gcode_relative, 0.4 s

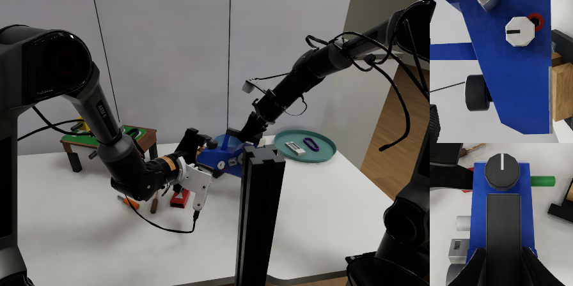R 333 -109 185, 10 63 -77, 88 -42 -23, 20. L 326 2 142, 72 -64 -27, -10 28 -95, 89. Camera -224 70 498, 85 -16 -50, -18 -98 0

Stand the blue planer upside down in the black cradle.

T1 G91 G1 X0.0 Y0.0 Z0.0 A0.0 B0.0 C0.0 S0.0
T2 G91 G1 X11.4 Y-11.0 Z-4.8 A0.0 B0.0 C0.0 S90.4
